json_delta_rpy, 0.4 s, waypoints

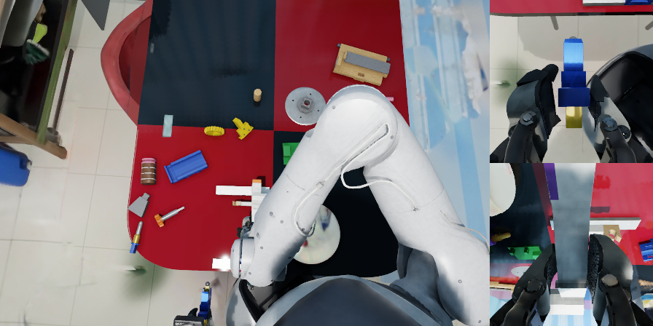R 252 -66 133, 20 -18 -96, 66 76 -1, 26. L 165 194 71, 53 -46 -71, -66 -75 0, 26. Camera 253 -33 994, 17 -14 -97, -64 -77 0

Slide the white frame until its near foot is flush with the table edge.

{"right": {"position": {"x": -6.1, "y": 5.8, "z": -0.1}, "rotation": {"roll": 0.1, "pitch": -0.3, "yaw": 1.8}, "grip": 0.00}, "left": {"position": {"x": -0.1, "y": 0.0, "z": -0.1}, "rotation": {"roll": 0.0, "pitch": 0.1, "yaw": 0.1}, "grip": 0.00}}
